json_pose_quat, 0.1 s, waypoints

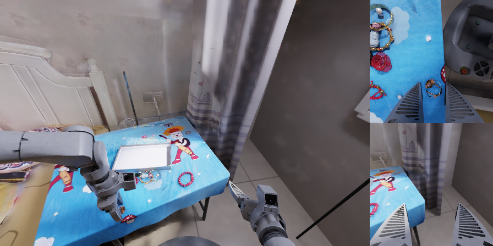R 391 -227 105, 88 -12 -47, -13 -99 0, 119. L 332 289 20, 0 0 -100, -95 -31 0, 57. Base. Camera 49 27 670, 81 0 -59, 0 -100 0
{"right": {"position": [0.391, -0.227, 0.105], "rotation": [0.036, 0.854, -0.057, 0.515], "gripper": 0.119}, "left": {"position": [0.332, 0.289, 0.020], "rotation": [0.001, -0.809, 0.588, -0.001], "gripper": 0.057}, "base": [0.000, 0.000, 0.000]}

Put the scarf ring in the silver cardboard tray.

{"right": {"rotation": [0.034, 0.857, -0.059, 0.510]}, "left": {"rotation": [0.002, -0.809, 0.587, -0.002], "gripper": 0.055}}
